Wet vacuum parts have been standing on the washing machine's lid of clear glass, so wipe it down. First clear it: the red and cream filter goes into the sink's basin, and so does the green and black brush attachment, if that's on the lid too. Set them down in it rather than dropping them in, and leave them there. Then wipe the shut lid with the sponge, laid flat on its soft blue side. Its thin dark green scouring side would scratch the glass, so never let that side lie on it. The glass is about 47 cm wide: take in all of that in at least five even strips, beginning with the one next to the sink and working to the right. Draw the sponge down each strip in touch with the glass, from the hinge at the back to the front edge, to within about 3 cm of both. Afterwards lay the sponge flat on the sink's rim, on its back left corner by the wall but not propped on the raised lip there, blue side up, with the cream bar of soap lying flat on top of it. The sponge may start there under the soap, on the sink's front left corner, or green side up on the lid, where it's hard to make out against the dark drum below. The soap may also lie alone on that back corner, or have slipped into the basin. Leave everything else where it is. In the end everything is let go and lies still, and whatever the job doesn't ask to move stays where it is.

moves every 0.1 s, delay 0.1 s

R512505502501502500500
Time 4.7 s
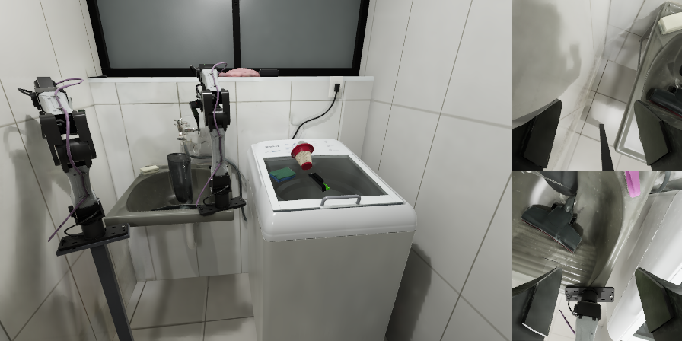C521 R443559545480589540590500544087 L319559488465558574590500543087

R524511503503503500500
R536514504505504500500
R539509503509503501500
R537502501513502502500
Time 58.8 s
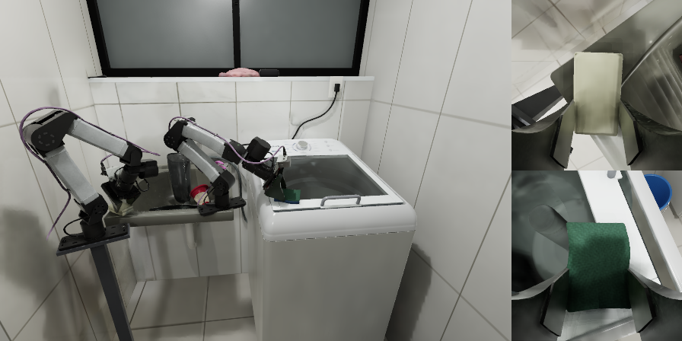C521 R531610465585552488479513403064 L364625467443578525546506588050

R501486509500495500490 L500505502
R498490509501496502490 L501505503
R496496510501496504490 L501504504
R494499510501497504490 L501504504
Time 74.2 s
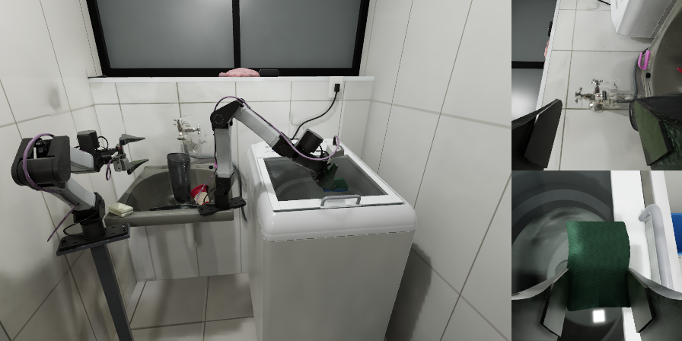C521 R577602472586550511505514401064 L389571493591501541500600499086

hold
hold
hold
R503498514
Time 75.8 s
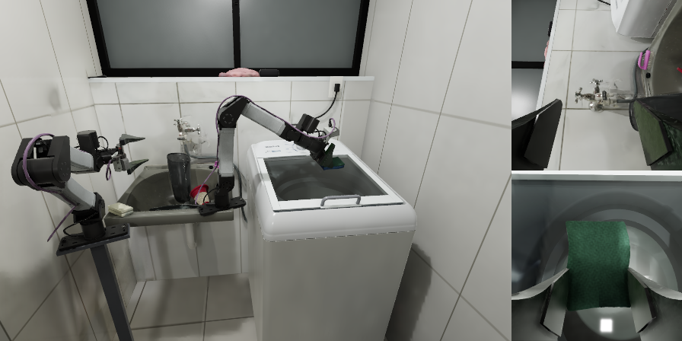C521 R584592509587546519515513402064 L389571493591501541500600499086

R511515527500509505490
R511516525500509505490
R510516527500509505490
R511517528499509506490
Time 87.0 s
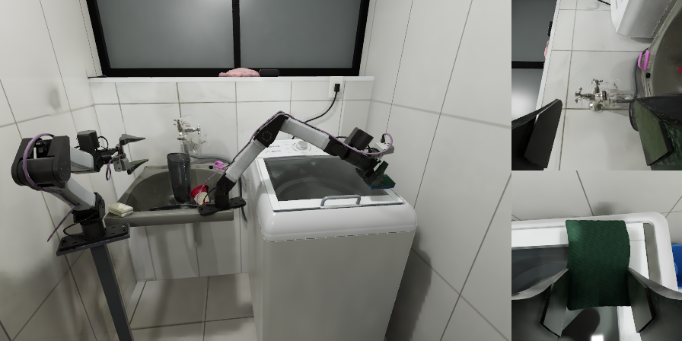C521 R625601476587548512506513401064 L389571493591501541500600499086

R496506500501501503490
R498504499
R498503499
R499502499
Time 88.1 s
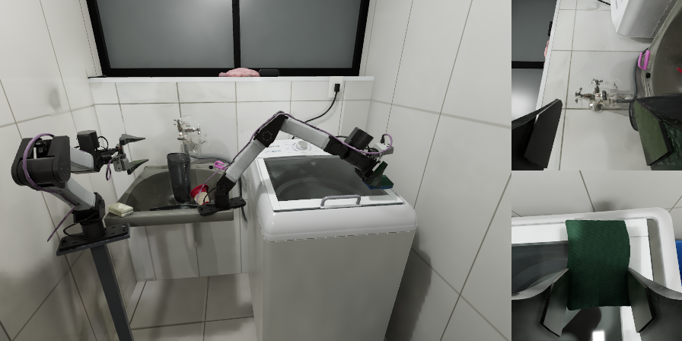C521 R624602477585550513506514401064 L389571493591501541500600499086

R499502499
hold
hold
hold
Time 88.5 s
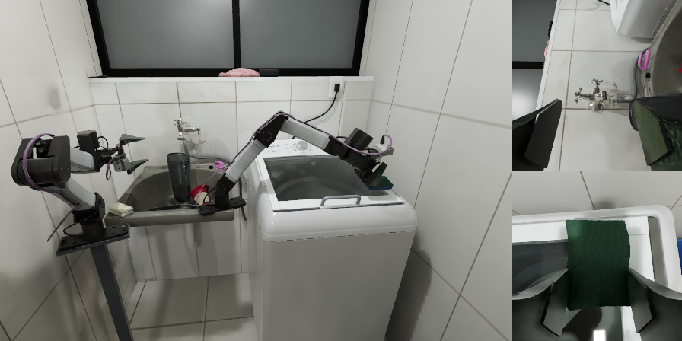C521 R623602477585551513506515401064 L389571493591501541500600499086

R501498499
R501498499
R501498499
R501498499
R501498500
R501498500
R501498500
R489494503500497502490
R477490506500495504490
R464487509501492507490
R457487513501489509490
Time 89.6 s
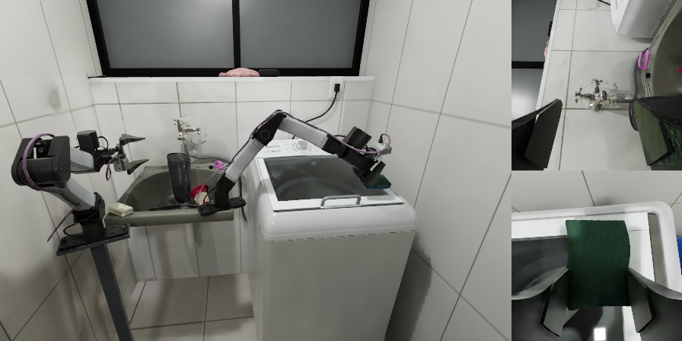C521 R620600477584552513506515401064 L389571493591501541500600499086

R454492515501487511490
R452499516501485513490
R450504516501485515490
R448507517501484516490
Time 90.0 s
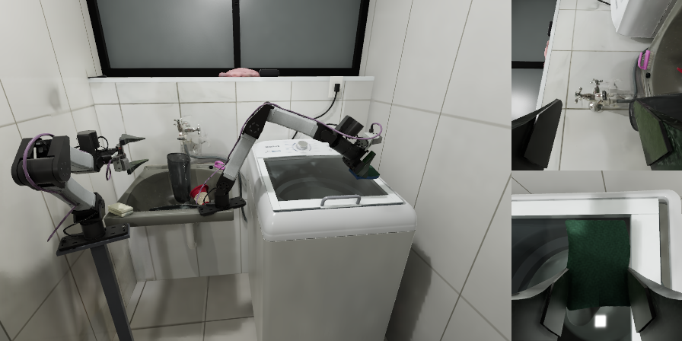C521 R609592481581555521514517402064 L389571493591501541500600499086

R447506517501485516490
R446505517501485515490
R445504517502485515490
R445504517502484515490
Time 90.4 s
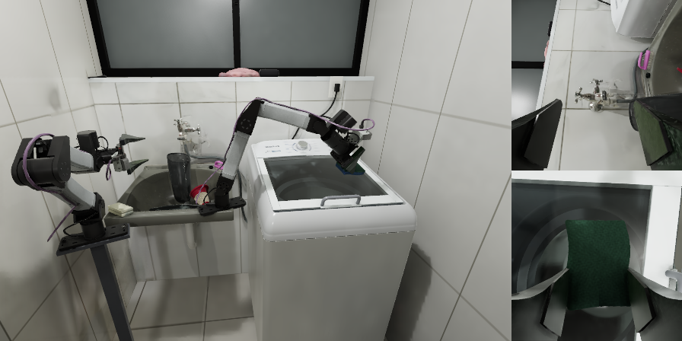C521 R595589485572563529522519404064 L389571493591501541500600499086

R445505518502484515490
R444506518502484516490
R442507519503484516490
R442506518503484516490
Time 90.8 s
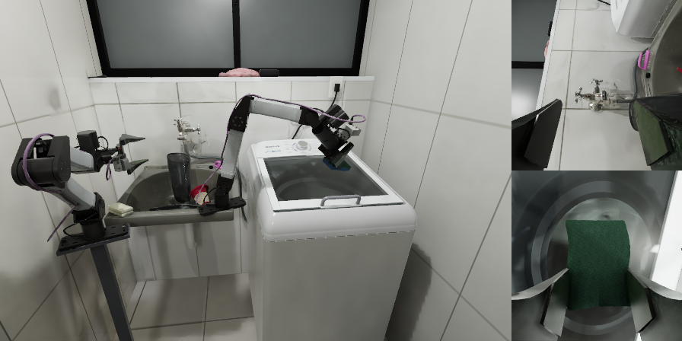C521 R582585488563568537530522407064 L389571493591501541500600499086

R441507520503484517490
R441506521503484517490
R439507522503484517490
R438508523504484517490
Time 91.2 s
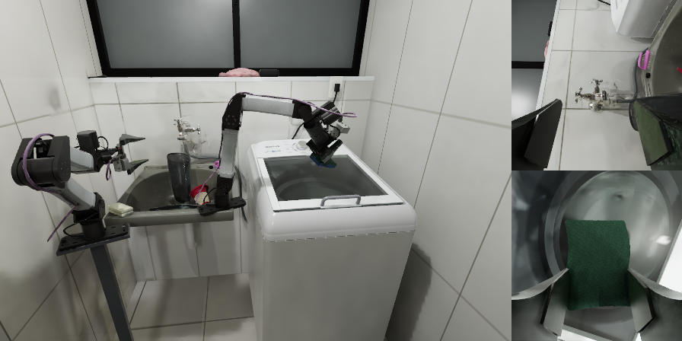C521 R569583492553573543537526411064 L389571493591501541500600499086

R438507523504484517490
R438506522504484517490
R438506522504484517490
R437506522504484517490
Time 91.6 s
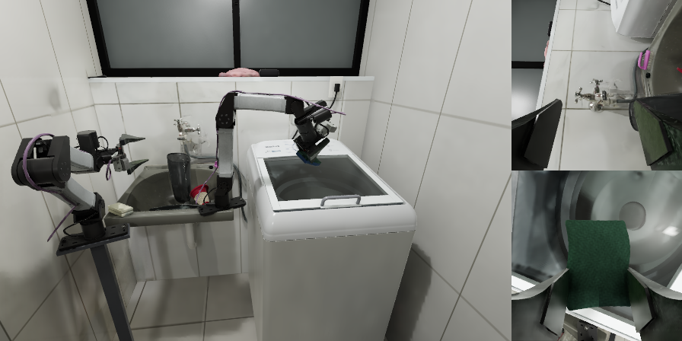C521 R555582497542577548544530415064 L389571493591501541500600499086

R437506522505484518490
R437506521505485518490
R437506521505485518490
R436505520505485518490
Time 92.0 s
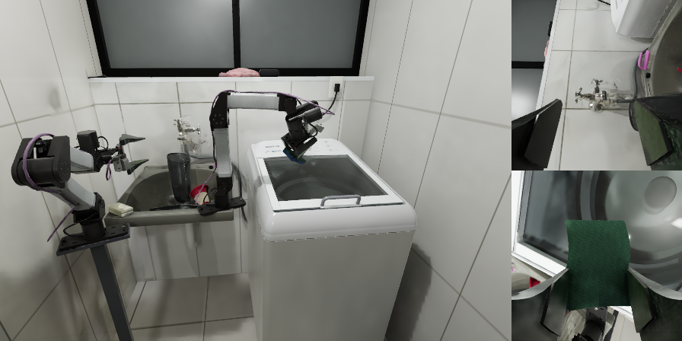C521 R541582501529580553550534420064 L389571493591501541500600499086

R436504520505485518490
R436504520505486519490
R436504519505486519490
R436504519505486519490
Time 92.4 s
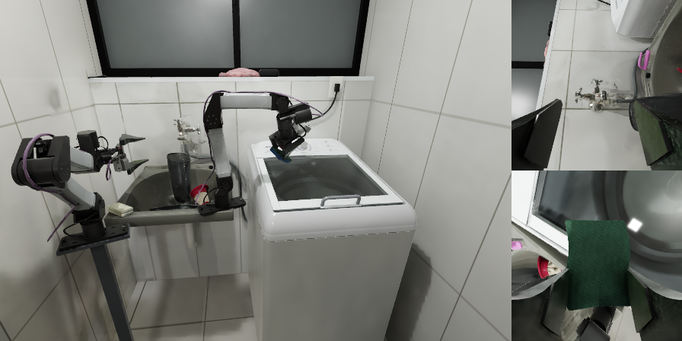C521 R527582506517581556556539427064 L389571493591501541500600499086

R436503517504486520490
R436503517504487520490
R436502516504487520490
R435502515504487521490
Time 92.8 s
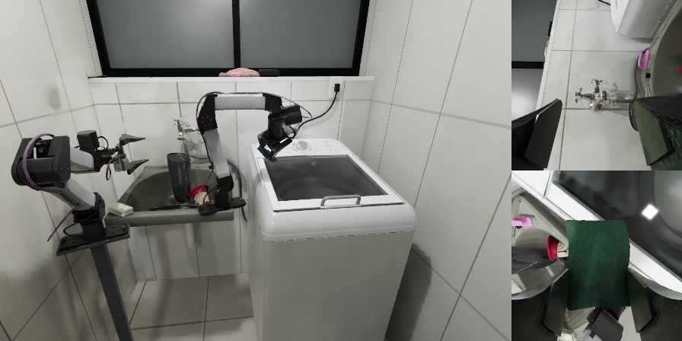C521 R512583511503581558560545434064 L389571493591501541500600499086

R436501514504488521490
R436500513504488522490
R436500512503489523490
R436499512502490523490
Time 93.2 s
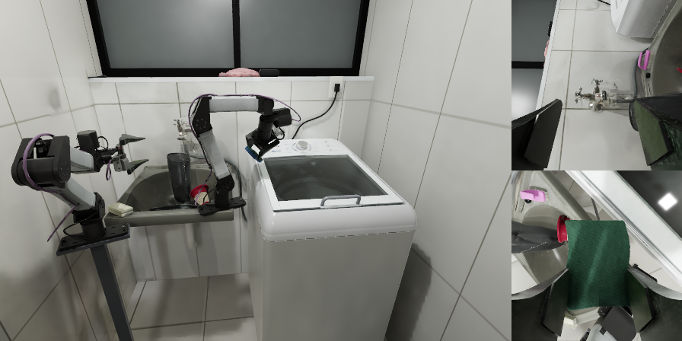C521 R498584515490580559565551443064 L389571493591501541500600499086

R435498511502490524490
R436497509501491525490
R436497508500491525490
R437497506499491525490
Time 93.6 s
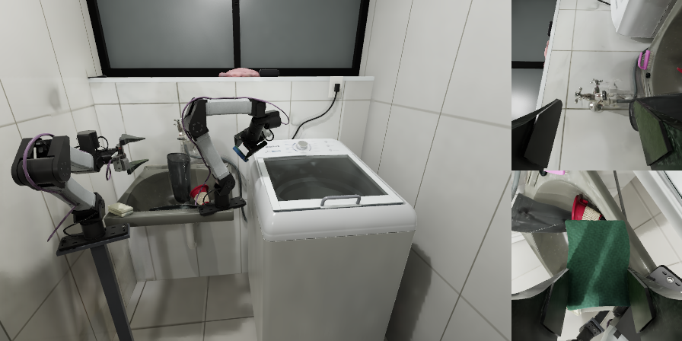C521 R482585519475577559567558453064 L389571493591501541500600499086

R437496505499491525490
R440495505499491525490
R443494505499491524490
R445494505499490524490
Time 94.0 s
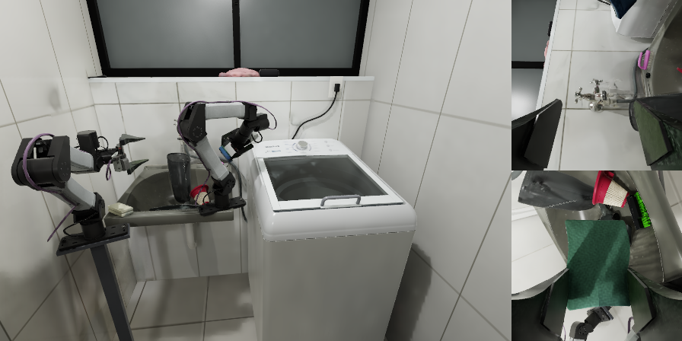C521 R465586521457572554564567462064 L389571493591501541500600499086

R446493504499490523490
R446493503499490524490
R447491501499489524490
R448490499498489524490
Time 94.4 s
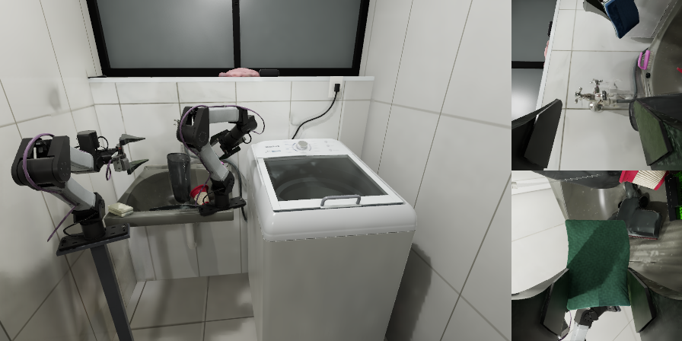C521 R449587521440565547559575472064 L389571493591501541500600499086

R449488496498488524490
R449487493497487524490
R451484490497485525490
R453483487497484525490
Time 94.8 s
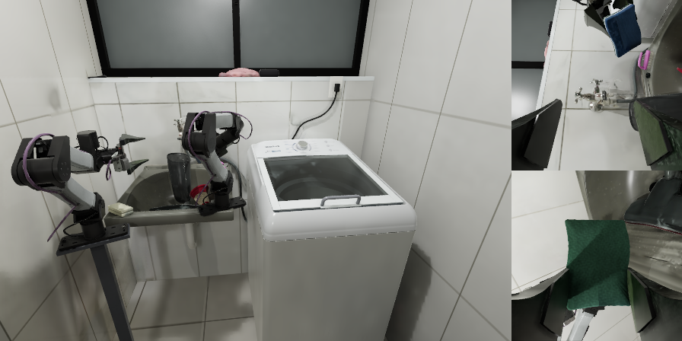C521 R434586519425554538551584482064 L389571493591501541500600499086

R455481483496483525490
R457479480496482524490
R460476476497481524490
R463475474497481523490
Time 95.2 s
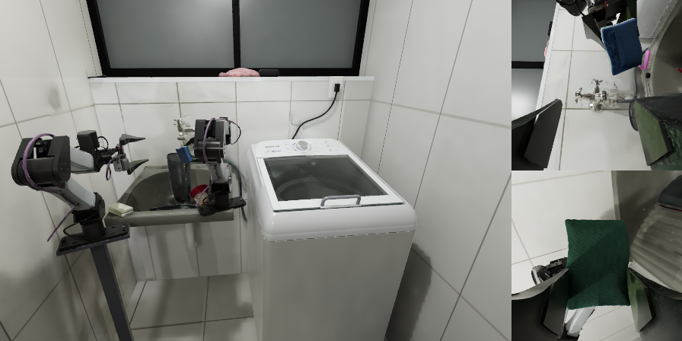C521 R420584513411538524537592491064 L389571493591501541500600499086

R468475473497481522490
R473475476497483519490
R479477481497485516490
R486481488497489511490
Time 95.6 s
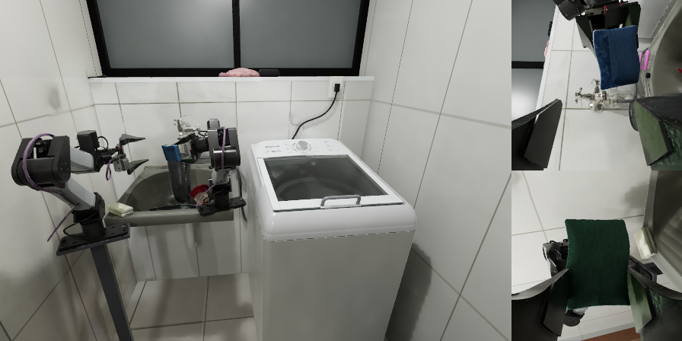C521 R410579505403521509521598497064 L389571493591501541500600499086

R489485489497491509490
R491488489498491508490
R491493487497491506490
R492493489498492505490
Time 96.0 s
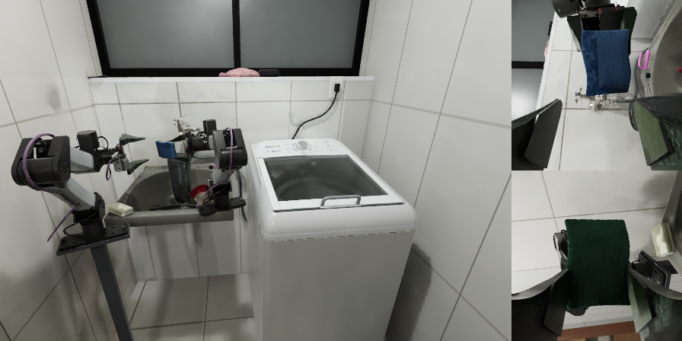C521 R407575502401512503512599498064 L389571493591501541500600499086

R493494490498493504490
R493497491498493504490
R494499492497494503490
R493499493497494503490
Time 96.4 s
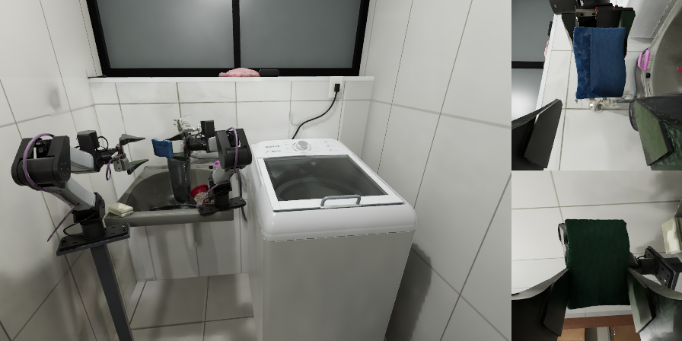C521 R404572498400506496506600500064 L389571493591501541500600499086

R495499496498496502490
R496501499498497501490
R497503502497499499490
R497505502496499498490
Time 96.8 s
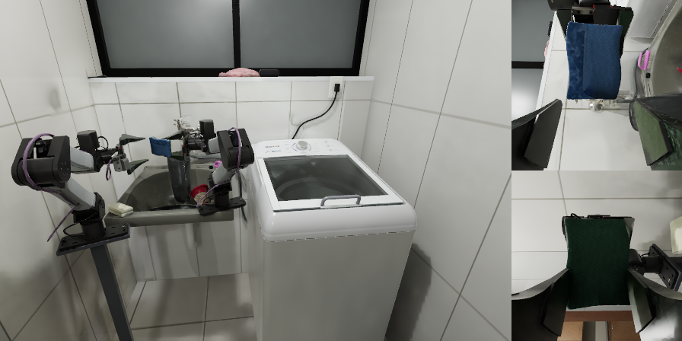C521 R404570496400502492502600502064 L389571493591501541500600499086

R497507502495499498490
R498507502495499498490
R498506502496499498490
R499504501
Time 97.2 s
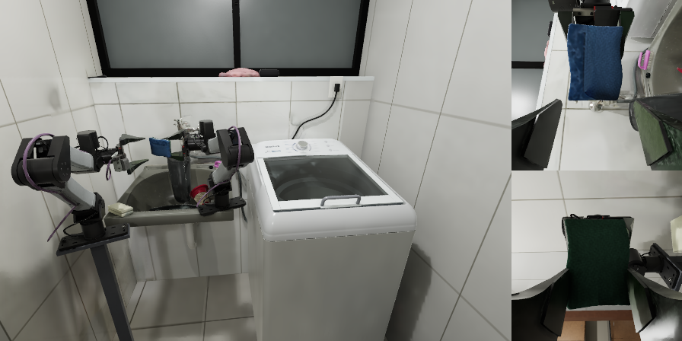C521 R403571497400503492503600500064 L389571493591501541500600499086

hold
hold
hold
L506500505500497500500
L511499510500495500500
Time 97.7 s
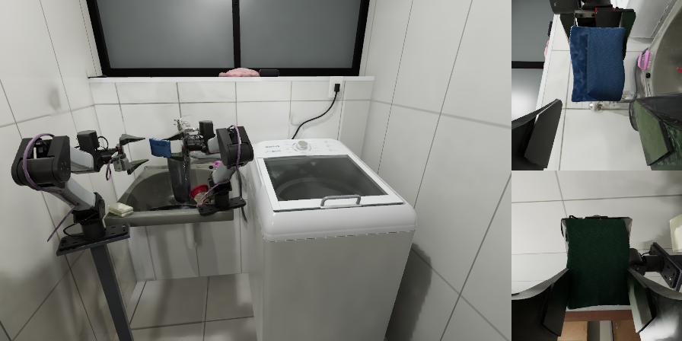C521 R403572497400504492504600499064 L389571493591501541500600499086

L514500514500492500500
L510500517500489500500
L506499517500488500500
L500499515500490500500
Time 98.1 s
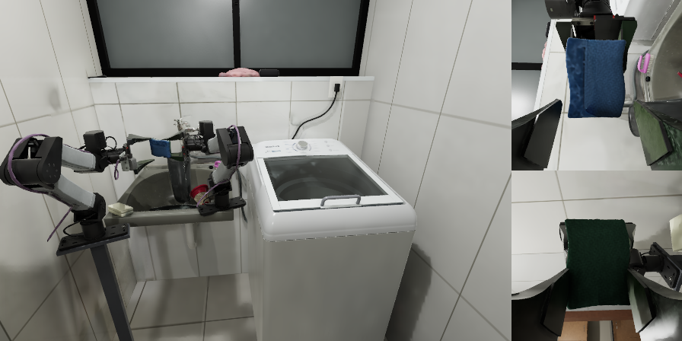C521 R403572497400504492504600499064 L395571495590501543500600498086

L499498513501490500500
L500497511501491500500
L504496509501492500500
L504497509501492500500
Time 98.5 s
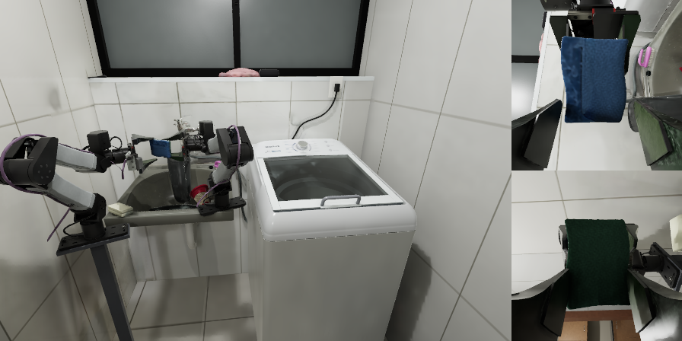C521 R403572497400504492504600499064 L396572497588501548500600497086

L503496510501492501500
L501495508502493501500
L498494507502494500500
L497493506503496500500
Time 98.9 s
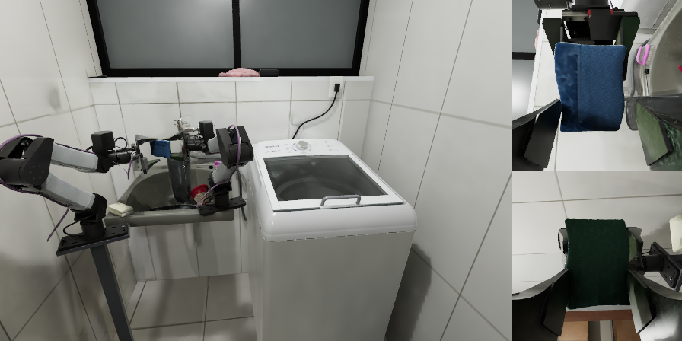C521 R403572497400504492504600498064 L399573498585503552499600496086

L497493504503497500500
L498492503503498500500
L498492503503498500500
L499493503502498500500
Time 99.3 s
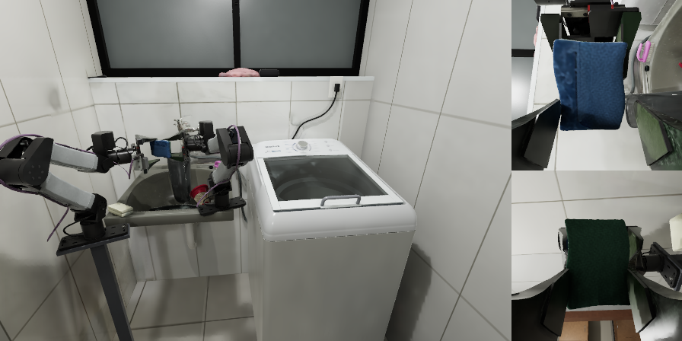C521 R403572497400504492504600498064 L399573499584503554499600496086

L499493502
L500493501
L501494500
L501495500
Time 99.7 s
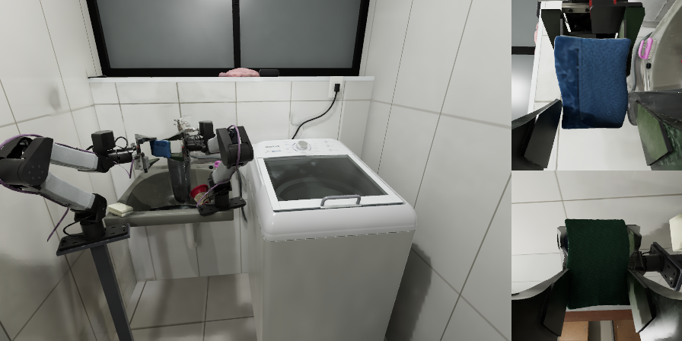C521 R403572497400504492504600498064 L398572500583503555499600497086

L501497499
hold
hold
hold
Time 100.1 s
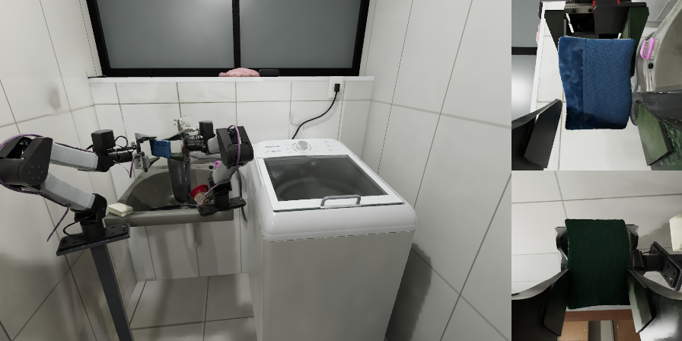C521 R403572497400504492504600498064 L398571500583502555499600498086

L500500499501500500460
L500500499501500500460
L500500500500500500460
L500499500501500500460
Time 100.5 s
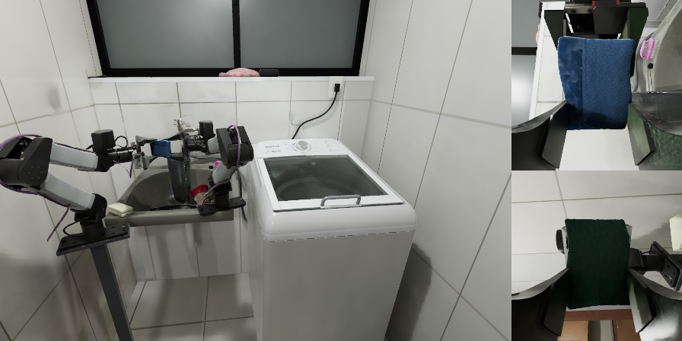C521 R403572497400504491504600498064 L398571500583502555499600497065

L500499500501500500460
L500499500501500500460
hold
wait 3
R500500500500500500523
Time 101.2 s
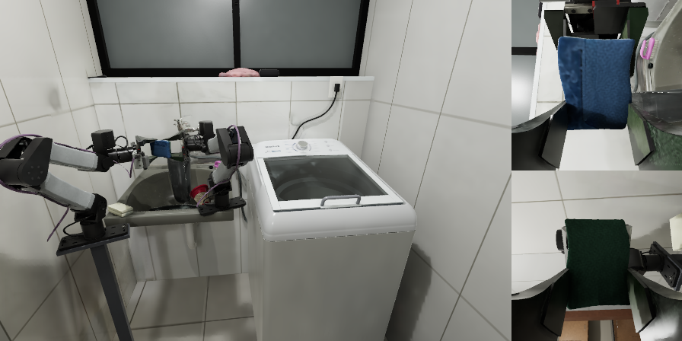C521 R403572497400504491504600498064 L398571500583502555499600497065

R500500500500500500523
R500500500500500500521
hold
hold
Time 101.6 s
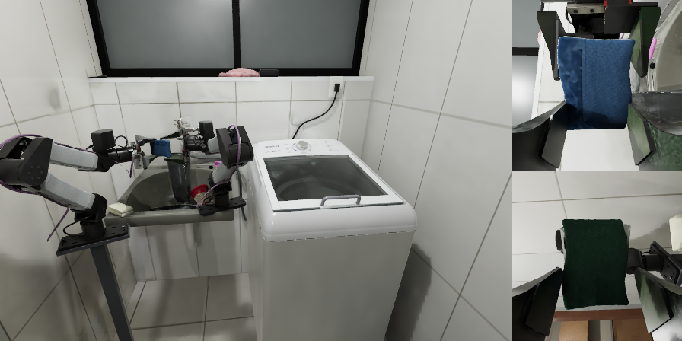C521 R403572497400504491504600498086 L398571500583502555499600499065

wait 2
R508500510500501500500 L500502500
R515500519500502500500 L500502500
R521500529499504499500
R523498531499505498500
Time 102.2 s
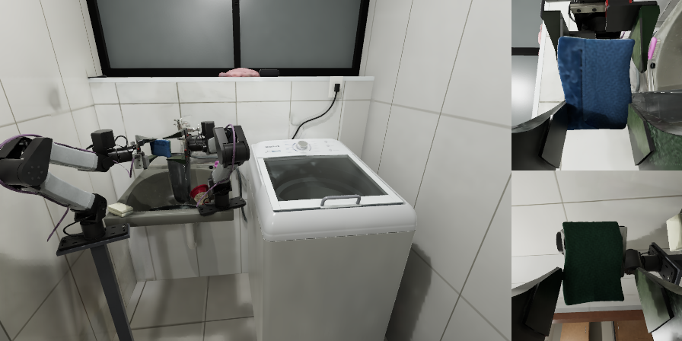C521 R405573499400504493504600497086 L398570500583501555499600499065

R519496528497506495500 L495507507495496496490
R515499525494508492500 L490511514490491493490
R515502522490511489500 L485516522485486489490
R518506522486513487500 L481522526482483487490
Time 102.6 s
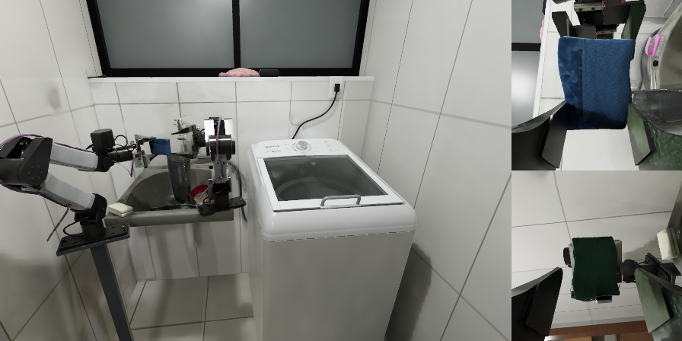C521 R411571512401509503509599494086 L397570501581500559502600498065

R524506522484516485500 L479525528480481486490
R529507521483517484500 L478524527480480485490
R533507517482517484500 L478522527480480484490
R535506513482517484500 L478518527482479484490
